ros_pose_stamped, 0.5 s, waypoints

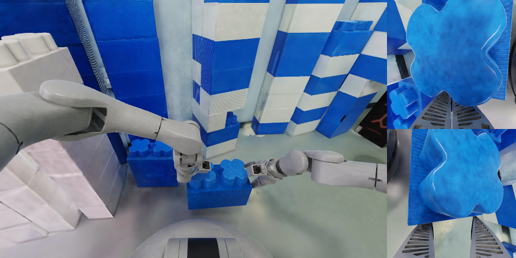R 513 -246 376, 44 22 -87, 89 6 46, 91. L 501 74 394, 39 10 -92, -92 -4 -40, 0. Base. Camera 45 26 1052, 78 0 -62, 0 -100 0
right_pose: {position: {x: 0.5129, y: -0.2460, z: 0.3764}, orientation: {x: 0.645, y: 0.720, z: 0.236, w: 0.094}}
right_gripper: {position: 0.0906}
left_pose: {position: {x: 0.5006, y: 0.0736, z: 0.3944}, orientation: {x: -0.713, y: 0.671, z: -0.112, w: 0.173}}
left_gripper: {position: 0.0000}
base: {forward: 0.0000, left: 0.0000, turn_left: 0.000}

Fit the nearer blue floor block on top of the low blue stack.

right_pose: {position: {x: 0.5607, y: -0.2461, z: 0.4460}, orientation: {x: 0.651, y: 0.715, z: 0.233, w: 0.097}}
right_gripper: {position: 0.0900}
left_pose: {position: {x: 0.5545, y: 0.0734, z: 0.4653}, orientation: {x: -0.709, y: 0.675, z: -0.112, w: 0.171}}
base: {forward: -0.0002, left: 0.0001, turn_left: 0.000}
